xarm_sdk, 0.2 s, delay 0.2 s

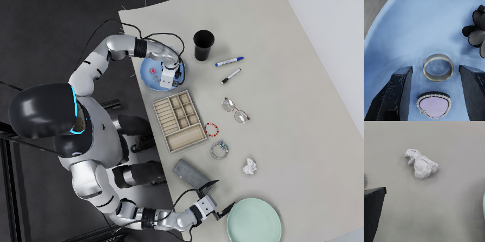R 373 -282 88, 94 29 -21, 32 -94 13, 83. L 311 220 19, -1 1 -100, -89 47 1, 35. Camera 241 -213 913, 7 25 -97, 97 -26 0
right.set_servo_cartesian([372.7, -282.1, 88.1, 147.2, -75.8, 50.8])
right.set_gripper_position(850)
left.set_servo_cartesian([311.2, 220.1, 19.4, 179.3, 0.5, -117.7])
left.set_gripper_position(357)

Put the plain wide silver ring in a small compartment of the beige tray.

left.set_servo_cartesian([309.2, 219.5, 17.0, 179.3, -0.1, -117.4])
left.set_gripper_position(158)
